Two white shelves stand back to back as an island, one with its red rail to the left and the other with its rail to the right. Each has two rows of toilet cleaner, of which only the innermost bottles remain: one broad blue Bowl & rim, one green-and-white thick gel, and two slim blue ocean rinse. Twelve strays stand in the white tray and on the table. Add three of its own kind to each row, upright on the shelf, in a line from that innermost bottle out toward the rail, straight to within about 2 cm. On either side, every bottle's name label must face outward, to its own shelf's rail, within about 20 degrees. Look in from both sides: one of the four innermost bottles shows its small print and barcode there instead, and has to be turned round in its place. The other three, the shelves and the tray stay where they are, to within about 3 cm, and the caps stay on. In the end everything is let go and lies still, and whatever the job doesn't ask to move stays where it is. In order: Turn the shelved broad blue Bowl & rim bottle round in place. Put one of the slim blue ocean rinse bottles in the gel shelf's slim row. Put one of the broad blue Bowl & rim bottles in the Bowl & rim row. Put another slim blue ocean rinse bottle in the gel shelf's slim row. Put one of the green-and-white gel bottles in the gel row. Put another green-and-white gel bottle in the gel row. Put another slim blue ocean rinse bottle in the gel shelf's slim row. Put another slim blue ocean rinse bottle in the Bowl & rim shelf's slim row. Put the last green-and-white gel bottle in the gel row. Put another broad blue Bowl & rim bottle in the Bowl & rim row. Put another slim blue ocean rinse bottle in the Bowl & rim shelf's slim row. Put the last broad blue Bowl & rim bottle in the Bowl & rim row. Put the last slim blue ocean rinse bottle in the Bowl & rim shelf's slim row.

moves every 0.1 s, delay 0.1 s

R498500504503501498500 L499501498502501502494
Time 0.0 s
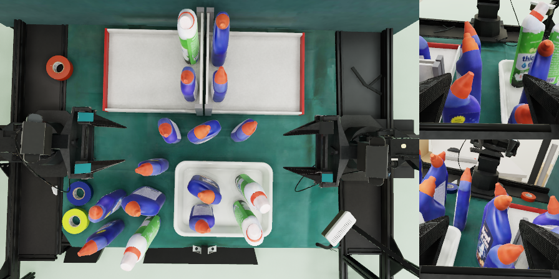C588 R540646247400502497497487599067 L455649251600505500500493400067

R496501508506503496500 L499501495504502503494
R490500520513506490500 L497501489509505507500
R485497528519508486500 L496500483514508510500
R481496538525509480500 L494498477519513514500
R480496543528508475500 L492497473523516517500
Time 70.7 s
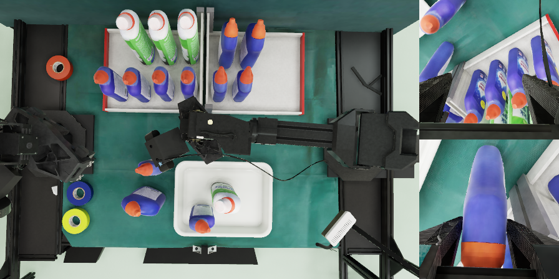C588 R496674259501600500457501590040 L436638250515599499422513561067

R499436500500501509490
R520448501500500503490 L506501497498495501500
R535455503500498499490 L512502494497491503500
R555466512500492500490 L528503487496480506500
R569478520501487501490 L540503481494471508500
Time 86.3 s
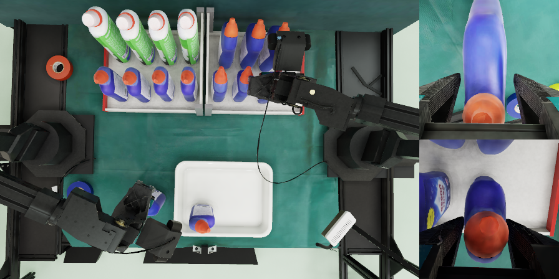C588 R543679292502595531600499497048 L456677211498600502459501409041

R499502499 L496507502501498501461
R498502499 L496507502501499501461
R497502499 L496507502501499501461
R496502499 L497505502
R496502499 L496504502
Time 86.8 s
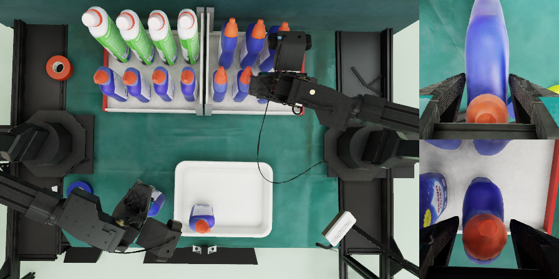C588 R544679291504595531600497497048 L456677211498600502460501409040

R496502499 L497502502500499500490
R497501499 L497501502
R497494498500499501500 L503482499497499495490
R497489496500499502500 L509464496495499490490
R498478493 L508455499496498491490
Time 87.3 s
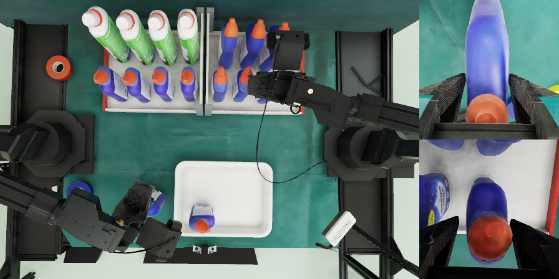C588 R543678292503595530600498496048 L457676211499600501460501409040

R499468489 L505452503497498494490
R499457484 L503450515499494498490
R499450480500498502500 L506446526500490500490
R500452471497490505512 L517456545500482499490
R501456463495481507512 L526469560500476499490
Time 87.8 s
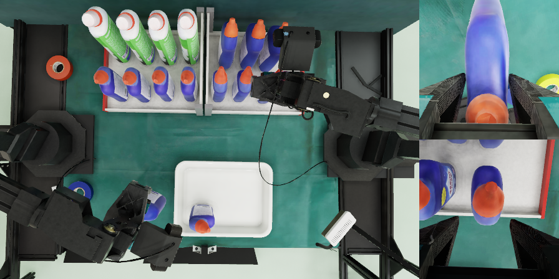C588 R542664286501595530600499498051 L459660214500600501464500407040

R497464449496467505507 L532484571499472499490
R492469437497455503500 L536494575499470499490
R482479427498449498500 L535514571500473500490
R475486425500450494500 L532529566500477501490
R467495426500457491500 L527535550500484499490
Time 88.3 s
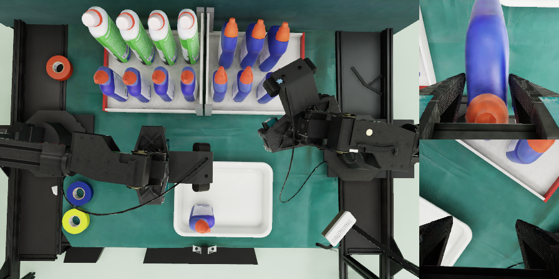C588 R538650262484597520584502555060 L473659243497600500502501400040

R462499428501464490500 L521534539500488498490
R459503430501470491500 L511523524500493499490
R458505431500473491500 L504514515500496500490
R456508433497475492500 L500504508
R455509434495477493500 L499500505
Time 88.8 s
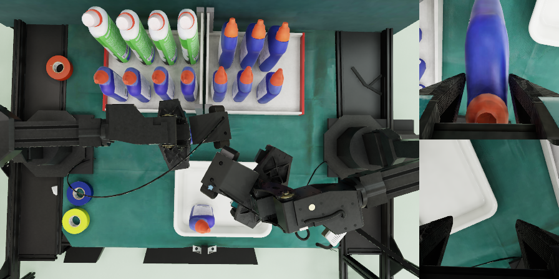C588 R520650231490599513544492589060 L480671255497600500515501401040

R454511437493479495500 L498498503
R455513438491480496500 L497498504
R461513448492482498500 L497498504
R468512457494484500500 L498497503
R479507471495489501500 L498496503
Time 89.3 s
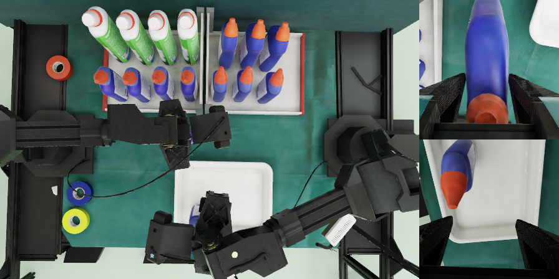C588 R498659205496600501512499599060 L480672255497600500516501401040

R488502478496492501500 L498496503
R495497488497496502500 L498497502
R499494493498497502500 L500495501
R501492495499498502500 L500495500
R502492495 L500496500
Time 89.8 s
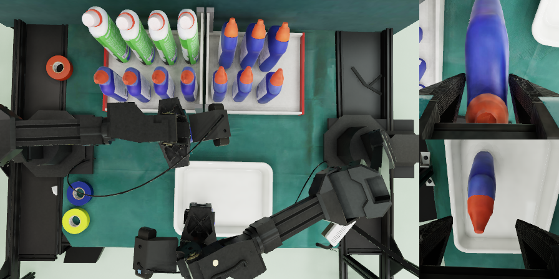C588 R495661201495600499507501600060 L480672256497600500516501401040

R503492496 L500497500
R502493496
R502493497
R502494499
R501494499
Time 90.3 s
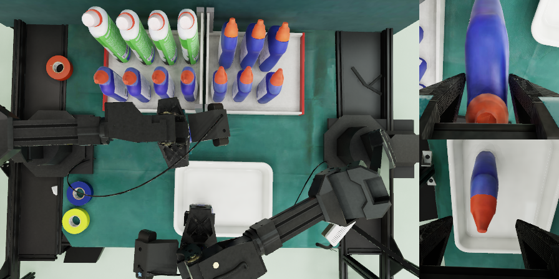C588 R495661200495600499506501600060 L480672256498600500516501401040

R501494500
R502496500
R501497499
hold
hold
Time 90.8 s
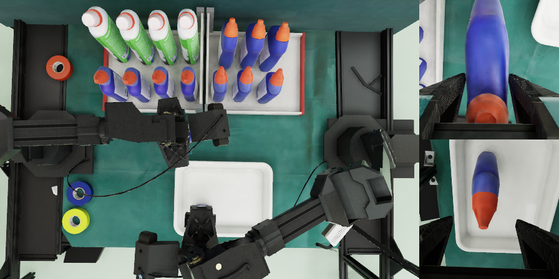C588 R495660200494600498505502600060 L480672256498600500516501401040

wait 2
R500512500500500499500 L500508499
R500525500501500497500 L500515500
R500539500502499495500 L499520500501500501490
R501547501503499493500 L498521500
R502543501502500494500 L498518500
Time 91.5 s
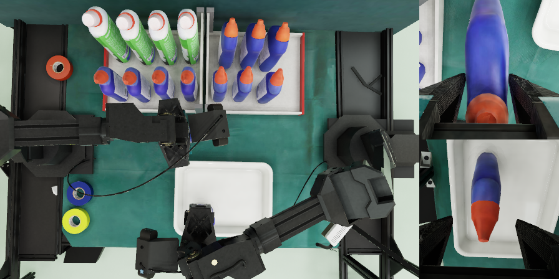C588 R495668200497600499505501600060 L480675256499600501516501401040

R502540501502500494500 L498516500
R501530501502500495460 L498512499500500503514
R501523501502500496460 L499510499500500503513
R502517501501500497460 L500507500500500503511
R502515502501500497469 L500505500
